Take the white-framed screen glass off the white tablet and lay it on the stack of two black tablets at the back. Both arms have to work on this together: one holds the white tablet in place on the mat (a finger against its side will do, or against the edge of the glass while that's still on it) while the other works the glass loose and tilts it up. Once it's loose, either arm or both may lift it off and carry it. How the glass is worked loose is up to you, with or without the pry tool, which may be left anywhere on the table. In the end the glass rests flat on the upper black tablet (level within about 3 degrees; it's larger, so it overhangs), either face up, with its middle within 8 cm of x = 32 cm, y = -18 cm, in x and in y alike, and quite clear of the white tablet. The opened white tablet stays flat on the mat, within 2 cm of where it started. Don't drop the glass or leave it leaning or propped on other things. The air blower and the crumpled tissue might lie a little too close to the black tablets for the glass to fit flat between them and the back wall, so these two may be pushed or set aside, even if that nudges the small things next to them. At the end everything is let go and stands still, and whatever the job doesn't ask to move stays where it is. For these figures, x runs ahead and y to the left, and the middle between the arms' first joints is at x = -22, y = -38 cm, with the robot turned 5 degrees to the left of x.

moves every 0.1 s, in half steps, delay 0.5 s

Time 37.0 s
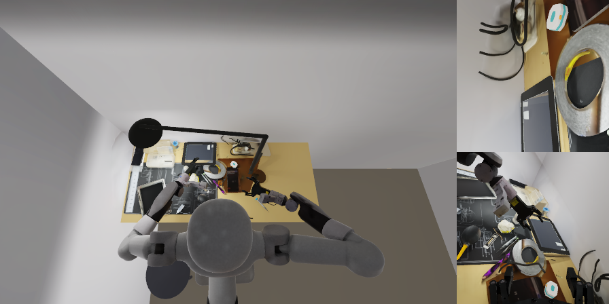C570 R527765296414527543531459586070e622695222 L453811345541547578499586449057e388761226

L500508500
hold
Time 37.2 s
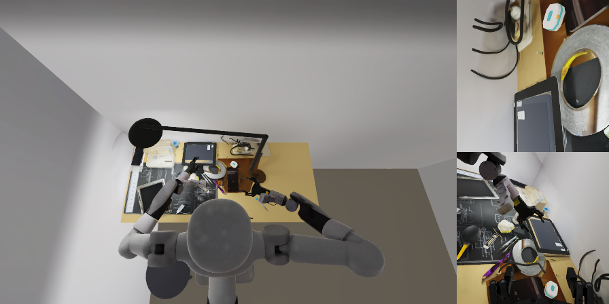C570 R527765296414527543531459586070e622695222 L453812345541552575498583444068e388761228

hold
hold
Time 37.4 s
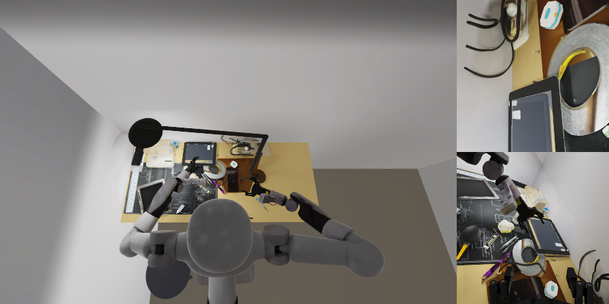C570 R527765296414527543531459586070e622695222 L453814346541555573498580440069e388762229

hold
hold
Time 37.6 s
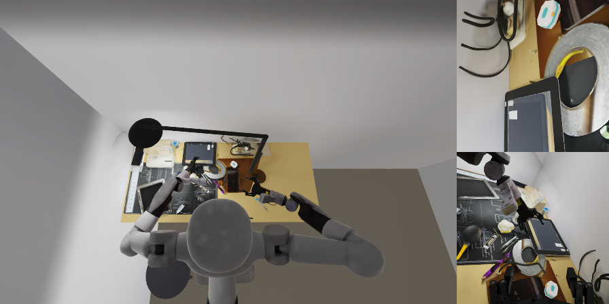C570 R527765296414527543531459586070e622695222 L453815346541557571498579438069e389762230

hold
hold
